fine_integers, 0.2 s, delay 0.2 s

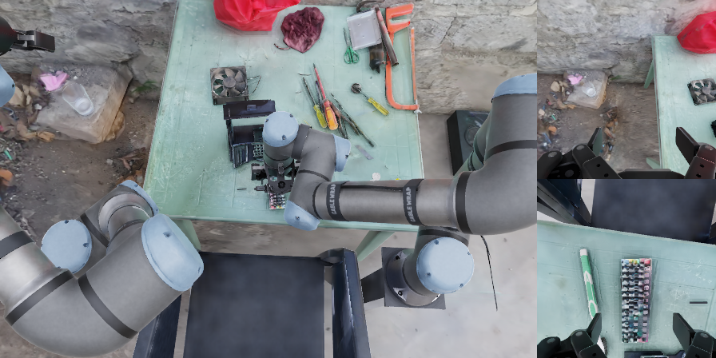R 249 -44 66, 0 -1 -100, -13 99 -1, 83. L 375 490 444, 51 1 -86, 2 -100 -1, 87. Camera -161 -26 1108, 37 1 -93, 5 -100 1
24852,-4389,6636,-2018,31340,-135,8339,37519,48988,44357,-30195,-223,-8289,8730

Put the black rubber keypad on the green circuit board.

24813,-4274,11092,-2018,31332,-97,8760,37520,48986,44357,-30195,-222,-8289,8737
